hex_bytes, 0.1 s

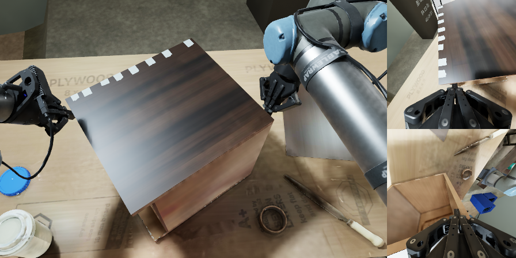R 185 579 382, -32 83 -45, 47 -28 -84, 0. L -314 580 386, 38 84 40, 45 21 -87, 1. Camera 902, 0 86 51, 100 0 0

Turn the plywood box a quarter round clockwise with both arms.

7FB816811807806821FFF8087EA80B7FC80280BFED
